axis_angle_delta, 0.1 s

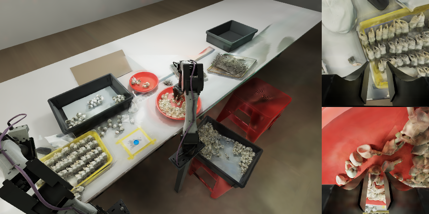R 318 -481 19, 0 1 -100, -100 6 0, 28. L 376 356 145, 48 -4 -88, -28 -95 -11, 31. Camera -211 120 837, 50 -42 -76, -65 -76 0

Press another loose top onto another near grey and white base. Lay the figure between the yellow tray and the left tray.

right position: 0.1 0.1 0.0; rotation: 0.09 0.08 0.99 0.1; gripper: 2.7
left position: -1.3 -4.0 0.8; rotation: -0.50 0.26 -0.82 3.8; gripper: 3.0
